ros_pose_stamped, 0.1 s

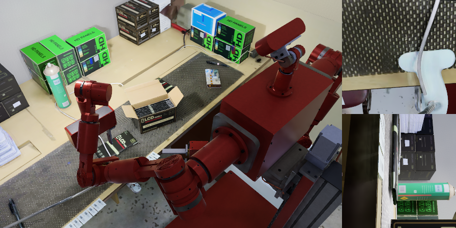R 274 199 14, 69 73 0, 0 0 100, 66. L 404 411 129, 4 -1 -100, 1 -100 1, 94. Camera -249 627 977, 52 -45 -72, -66 -75 0
right_pose: {position: {x: 0.2740, y: 0.1985, z: 0.0139}, orientation: {x: 0.261, y: 0.658, z: 0.657, w: 0.261}}
right_gripper: {position: 0.0660}
left_pose: {position: {x: 0.4042, y: 0.4114, z: 0.1291}, orientation: {x: 1.000, y: 0.004, z: 0.018, w: 0.003}}
left_gripper: {position: 0.0940}

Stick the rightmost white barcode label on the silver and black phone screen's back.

right_pose: {position: {x: 0.2808, y: 0.2016, z: 0.0059}, orientation: {x: 0.264, y: 0.657, z: 0.656, w: 0.263}}
right_gripper: {position: 0.0555}
left_pose: {position: {x: 0.4040, y: 0.4094, z: 0.1282}, orientation: {x: 1.000, y: 0.004, z: 0.017, w: 0.003}}
